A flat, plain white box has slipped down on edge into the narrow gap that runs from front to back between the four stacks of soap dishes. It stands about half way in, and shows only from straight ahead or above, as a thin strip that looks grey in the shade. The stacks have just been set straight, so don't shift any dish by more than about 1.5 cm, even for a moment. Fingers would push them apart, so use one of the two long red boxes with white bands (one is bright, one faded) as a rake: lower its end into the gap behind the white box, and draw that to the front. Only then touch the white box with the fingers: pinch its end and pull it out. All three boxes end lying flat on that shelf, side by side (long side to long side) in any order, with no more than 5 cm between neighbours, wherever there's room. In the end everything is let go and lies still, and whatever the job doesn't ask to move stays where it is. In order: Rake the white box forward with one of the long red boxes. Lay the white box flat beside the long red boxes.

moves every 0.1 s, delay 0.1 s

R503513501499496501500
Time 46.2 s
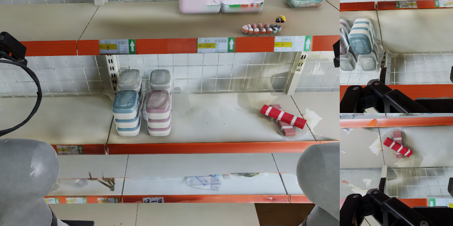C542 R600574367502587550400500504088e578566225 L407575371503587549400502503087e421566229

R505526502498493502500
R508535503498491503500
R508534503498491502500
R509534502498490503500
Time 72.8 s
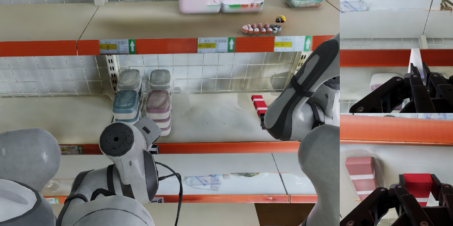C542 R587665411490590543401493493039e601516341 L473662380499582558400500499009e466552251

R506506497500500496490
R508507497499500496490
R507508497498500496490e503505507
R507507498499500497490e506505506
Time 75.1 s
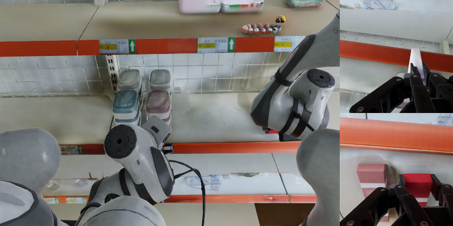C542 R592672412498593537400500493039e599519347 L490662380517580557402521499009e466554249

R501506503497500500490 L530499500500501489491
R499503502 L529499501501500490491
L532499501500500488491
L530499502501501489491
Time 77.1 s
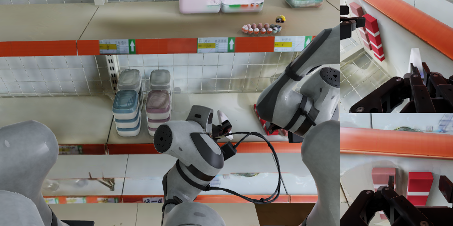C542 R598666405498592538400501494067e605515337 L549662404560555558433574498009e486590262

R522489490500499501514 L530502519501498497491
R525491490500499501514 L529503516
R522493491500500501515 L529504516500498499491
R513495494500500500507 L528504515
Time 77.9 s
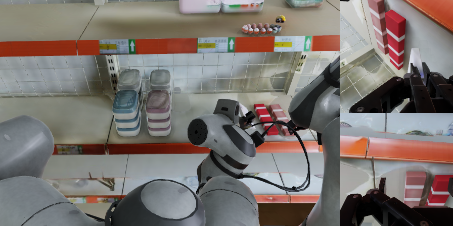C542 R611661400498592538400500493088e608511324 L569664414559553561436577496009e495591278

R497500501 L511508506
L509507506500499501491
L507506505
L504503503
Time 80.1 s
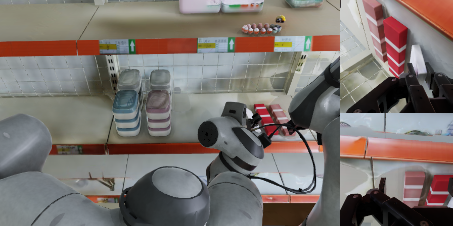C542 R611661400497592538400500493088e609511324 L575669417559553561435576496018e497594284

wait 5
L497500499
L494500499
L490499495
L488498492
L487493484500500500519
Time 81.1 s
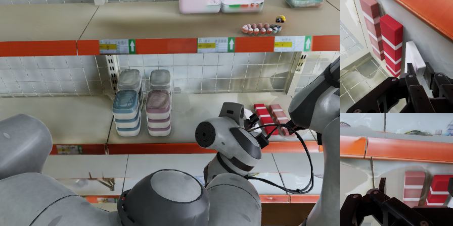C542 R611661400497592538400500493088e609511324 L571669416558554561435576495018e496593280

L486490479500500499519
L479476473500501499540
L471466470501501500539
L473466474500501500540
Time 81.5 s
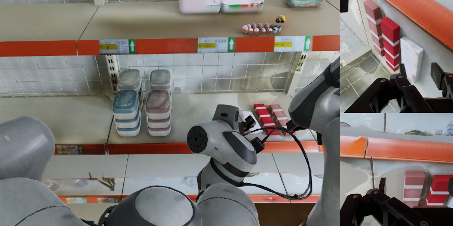C542 R611661400497592538400500493088e609511324 L563660406558553562436576496050e492587271

L481475478499501500537
L491490493500501500528e492500487
L497498500500500500519e497508495
L501502501500500500509
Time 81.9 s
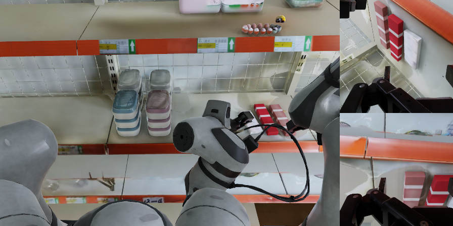C542 R611661400497592538400500493088e609511324 L558653401559553561436576496087e487580263

hold
hold
hold
hold
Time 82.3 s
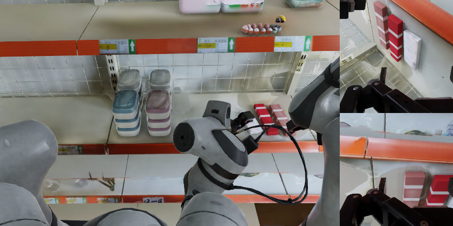C542 R611661400497592538400500493088e609511324 L558654400559553561436576496087e487582262

hold
hold
hold
hold
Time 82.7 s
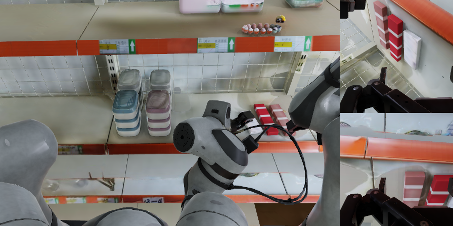C542 R611661400497592538400500493088e609511324 L558654401559553561436576496087e487582262

hold
hold
hold
hold
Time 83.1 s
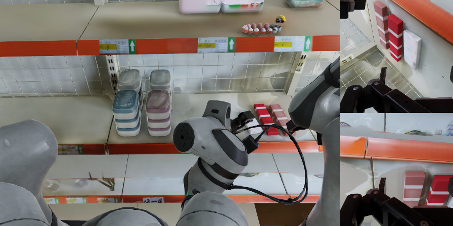C542 R611661400497592538400500493088e609511324 L558654401559553561436576496087e487582262

hold
hold
hold
hold
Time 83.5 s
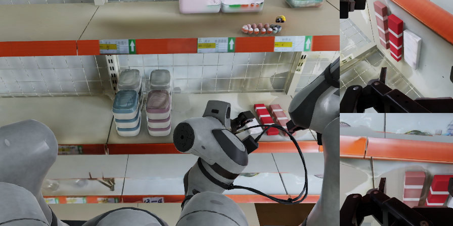C542 R611661400497592538400500493088e609511324 L558654401559553561436576496087e487582262

done
